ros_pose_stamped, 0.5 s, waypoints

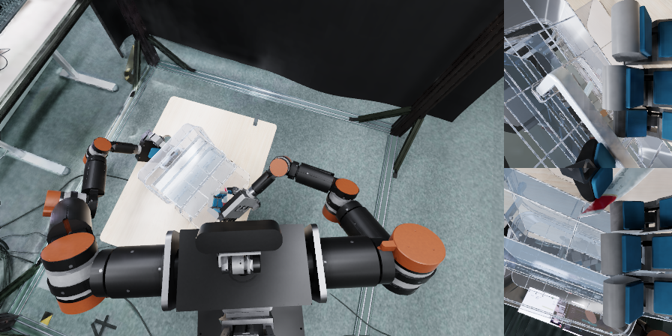R 293 88 143, 80 52 -29, 52 -85 -9, 0, tips -98 -72 131, -85 -90 120, -50 -86 90, -26 -102 85. L 471 301 128, -69 -66 29, -12 -29 -95, 0, tips -101 75 129, -86 94 121, -47 85 85, -23 101 74. Camera -9 -26 1222, 35 -1 -94, -4 -100 -1
right_pose: {position: {x: 0.2934, y: 0.0879, z: 0.1429}, orientation: {x: -0.781, y: -0.191, z: -0.561, w: 0.198}}
right_gripper: {position: 0.0000}
right_thumb: {thumb_x: -0.0984, thumb_y: -0.0722, thumb_z: 0.1310}
right_index: {index_x: -0.0852, index_y: -0.0899, index_z: 0.1199}
right_middle: {middle_x: -0.0497, middle_y: -0.0865, middle_z: 0.0898}
right_ring: {ring_x: -0.0258, ring_y: -0.1022, ring_z: 0.0851}
left_pose: {position: {x: 0.4711, y: 0.3011, z: 0.1284}, orientation: {x: -0.270, y: -0.532, z: 0.756, w: 0.270}}
left_gripper: {position: 0.0000}
left_thumb: {thumb_x: -0.1006, thumb_y: 0.0750, thumb_z: 0.1291}
left_index: {index_x: -0.0862, index_y: 0.0944, index_z: 0.1209}
left_middle: {middle_x: -0.0474, middle_y: 0.0855, middle_z: 0.0854}
left_ring: {ring_x: -0.0233, ring_y: 0.1006, ring_z: 0.0744}

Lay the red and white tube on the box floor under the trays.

right_pose: {position: {x: 0.2932, y: 0.0878, z: 0.1284}, orientation: {x: -0.781, y: -0.195, z: -0.559, w: 0.200}}
right_thumb: {thumb_x: -0.0989, thumb_y: -0.0717, thumb_z: 0.1314}
right_index: {index_x: -0.0856, index_y: -0.0905, index_z: 0.1204}
right_middle: {middle_x: -0.0497, middle_y: -0.0866, middle_z: 0.0902}
right_ring: {ring_x: -0.0258, ring_y: -0.1023, ring_z: 0.0853}
left_pose: {position: {x: 0.4712, y: 0.3018, z: 0.1284}, orientation: {x: -0.265, y: -0.535, z: 0.758, w: 0.264}}
left_thumb: {thumb_x: -0.1007, thumb_y: 0.0748, thumb_z: 0.1292}
left_index: {index_x: -0.0855, index_y: 0.0932, index_z: 0.1197}
left_middle: {middle_x: -0.0476, middle_y: 0.0859, middle_z: 0.0863}
left_ring: {ring_x: -0.0234, ring_y: 0.1009, ring_z: 0.0752}
